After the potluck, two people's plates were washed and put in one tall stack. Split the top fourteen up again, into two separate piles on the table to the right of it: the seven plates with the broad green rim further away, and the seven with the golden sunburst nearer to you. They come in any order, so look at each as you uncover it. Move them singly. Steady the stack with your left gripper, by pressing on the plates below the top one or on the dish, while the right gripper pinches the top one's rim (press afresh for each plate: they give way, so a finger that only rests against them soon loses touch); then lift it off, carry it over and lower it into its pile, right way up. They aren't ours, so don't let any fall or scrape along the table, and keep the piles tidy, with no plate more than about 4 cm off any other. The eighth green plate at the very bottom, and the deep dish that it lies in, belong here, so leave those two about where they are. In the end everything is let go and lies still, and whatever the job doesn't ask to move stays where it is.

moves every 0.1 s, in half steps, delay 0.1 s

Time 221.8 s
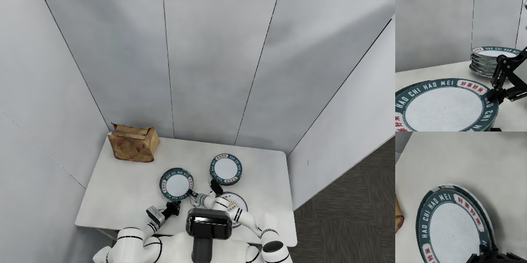C558 R494836358454578543559562449009e579767298 L483840349562534571575500434000e421766265

R506496495500500498491e514482521 L498500500500500500505
R512488495 L498500500500500500505
R511488491 L500500500500500500505
R513490489 L500500500500500500505
R515494487 L500500500500500500505
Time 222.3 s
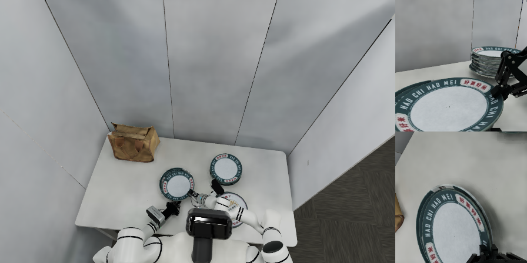C558 R496834357455579543560562449008e582765300 L483840349562534571575500434000e421766265

R515498487e525488506 L500500500500500500505
R509502493500500500515e517486512 L500500500500500500505
R508504499500500500515 L500500500500500500505
R504504502500502502512 L500500500500500500505
R498502500 L500500500500500500505
